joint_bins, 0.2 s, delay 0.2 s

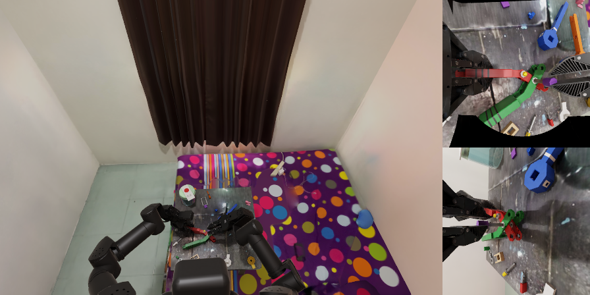R joints -22 -25 30 -102 -166 -29 -77, 410 -16 97, -4 71 -70, -100 -8 -2, 16. L joints -47 39 -65 -85 2 20 -64, 444 94 24, -9 -50 -86, -98 17 0, 16. Camera -40 -46 1335, 65 -2 -76, 0 -100 2

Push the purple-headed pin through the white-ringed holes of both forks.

128 128 128 127 128 128 128 0 128 128 128 128 128 128 128 0
